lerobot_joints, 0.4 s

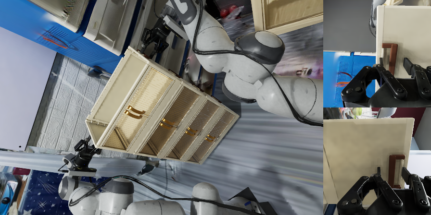R joints -131 -43 113 -75 125 65 -5, 636 64 876, -19 98 -2, 1 2 100, 50. L joints 54 26 -3 -76 -83 55 11, 527 541 876, 26 -97 2, -1 -2 -100, 50. Camera -139 -144 1373, 64 36 -67, -35 -64 -68
{"right_j1.pos": -130.6, "right_j2.pos": -42.8, "right_j3.pos": 112.8, "right_j4.pos": -75.2, "right_j5.pos": 125.3, "right_j6.pos": 65.5, "right_j7.pos": -5.4, "right_grip.pos": 57, "left_j1.pos": 53.5, "left_j2.pos": 25.9, "left_j3.pos": -2.6, "left_j4.pos": -75.9, "left_j5.pos": -82.6, "left_j6.pos": 54.9, "left_j7.pos": 10.8, "left_grip.pos": 57}

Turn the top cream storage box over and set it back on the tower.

{"right_j1.pos": -131.1, "right_j2.pos": -43.1, "right_j3.pos": 112.9, "right_j4.pos": -75.0, "right_j5.pos": 125.6, "right_j6.pos": 64.8, "right_j7.pos": -5.5, "right_grip.pos": 57, "left_j1.pos": 53.4, "left_j2.pos": 26.3, "left_j3.pos": -2.3, "left_j4.pos": -75.2, "left_j5.pos": -82.6, "left_j6.pos": 54.4, "left_j7.pos": 10.6, "left_grip.pos": 58}
